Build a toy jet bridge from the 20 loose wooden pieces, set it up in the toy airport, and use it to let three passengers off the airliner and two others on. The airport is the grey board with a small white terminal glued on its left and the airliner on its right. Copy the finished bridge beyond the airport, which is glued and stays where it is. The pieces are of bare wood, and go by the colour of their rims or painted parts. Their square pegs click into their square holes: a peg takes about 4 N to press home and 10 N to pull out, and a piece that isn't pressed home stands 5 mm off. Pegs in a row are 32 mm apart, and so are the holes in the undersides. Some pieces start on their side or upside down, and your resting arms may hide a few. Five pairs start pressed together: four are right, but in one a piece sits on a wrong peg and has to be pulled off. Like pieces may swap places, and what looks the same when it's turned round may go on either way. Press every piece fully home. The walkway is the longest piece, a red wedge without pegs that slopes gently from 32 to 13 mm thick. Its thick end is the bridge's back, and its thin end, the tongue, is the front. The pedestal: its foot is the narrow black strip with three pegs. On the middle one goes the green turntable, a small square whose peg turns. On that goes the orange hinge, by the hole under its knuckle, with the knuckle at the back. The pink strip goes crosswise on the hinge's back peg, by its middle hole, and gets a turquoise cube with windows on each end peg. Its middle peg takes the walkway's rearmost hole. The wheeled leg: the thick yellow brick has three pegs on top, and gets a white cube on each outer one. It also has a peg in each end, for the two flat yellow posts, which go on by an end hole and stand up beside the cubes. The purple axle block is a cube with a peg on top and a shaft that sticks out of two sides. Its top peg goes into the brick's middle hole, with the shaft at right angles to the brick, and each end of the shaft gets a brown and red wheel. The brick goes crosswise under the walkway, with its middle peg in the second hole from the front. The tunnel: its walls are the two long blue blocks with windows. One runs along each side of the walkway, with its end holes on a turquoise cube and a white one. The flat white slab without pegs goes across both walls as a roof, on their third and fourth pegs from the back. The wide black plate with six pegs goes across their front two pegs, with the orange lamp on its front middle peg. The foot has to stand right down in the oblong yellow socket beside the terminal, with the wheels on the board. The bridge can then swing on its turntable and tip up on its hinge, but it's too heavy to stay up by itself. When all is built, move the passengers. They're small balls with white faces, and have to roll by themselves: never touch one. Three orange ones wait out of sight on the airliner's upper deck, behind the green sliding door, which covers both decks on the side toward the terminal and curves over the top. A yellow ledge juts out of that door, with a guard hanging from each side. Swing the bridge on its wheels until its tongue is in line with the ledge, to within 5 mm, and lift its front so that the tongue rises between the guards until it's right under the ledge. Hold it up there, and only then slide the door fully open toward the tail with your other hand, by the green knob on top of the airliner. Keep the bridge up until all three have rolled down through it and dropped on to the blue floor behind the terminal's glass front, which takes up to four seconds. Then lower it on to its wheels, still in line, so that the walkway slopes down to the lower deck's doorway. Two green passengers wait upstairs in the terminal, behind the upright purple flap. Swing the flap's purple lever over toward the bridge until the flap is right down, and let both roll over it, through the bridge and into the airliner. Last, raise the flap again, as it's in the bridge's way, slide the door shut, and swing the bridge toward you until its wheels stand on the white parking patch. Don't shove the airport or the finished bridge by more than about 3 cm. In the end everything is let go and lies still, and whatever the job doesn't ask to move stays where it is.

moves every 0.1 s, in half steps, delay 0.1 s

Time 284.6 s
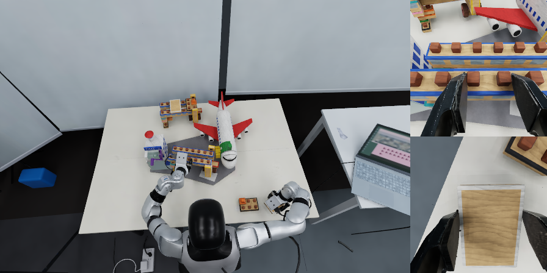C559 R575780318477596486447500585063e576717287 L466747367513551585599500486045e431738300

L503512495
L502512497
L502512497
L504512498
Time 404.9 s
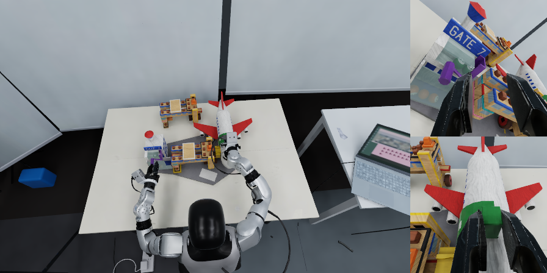C559 R519739395491537592600500510018e551728317 L427741358502512599573432507036e429755272

L477524500501498494500
L479520499
L480518498
L482518499500498496500
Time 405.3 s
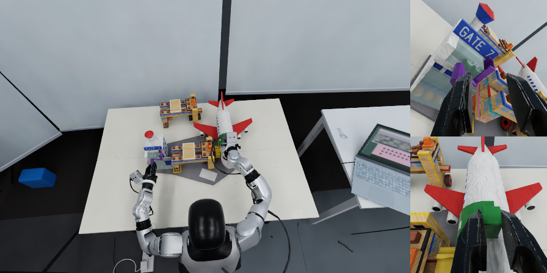C559 R519739395491537592600500510018e551728317 L424744359501511599571430507036e429755271

L483518497
L485516498
L489512496
L493510496
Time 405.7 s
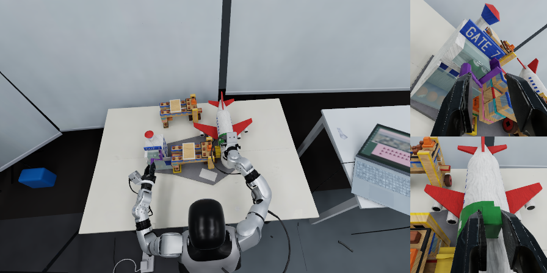C559 R519739395491537592600500510018e551728317 L422746359501510599570429506036e429756271

L496506495
L495506497
L495506497
L496506495
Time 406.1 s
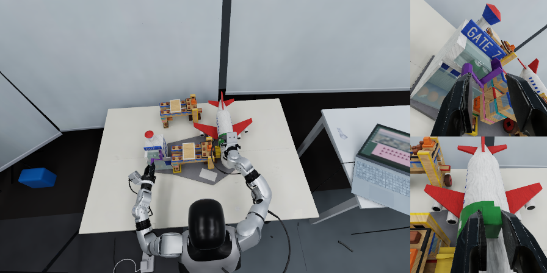C559 R519739395491537592600500510018e551728317 L422746359501510599570429507036e429756271

L498504496
hold
hold
hold
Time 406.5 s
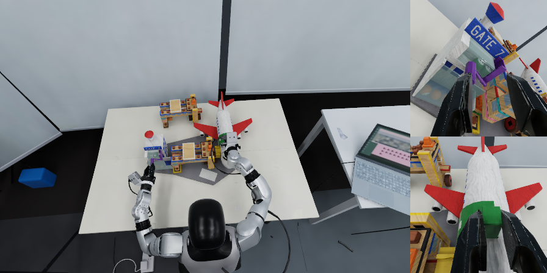C559 R519739395491537592600500510018e551728317 L421747359500511599570429508036e429756271

L499518518
L496538537
L498548543
L500548535
L502528520
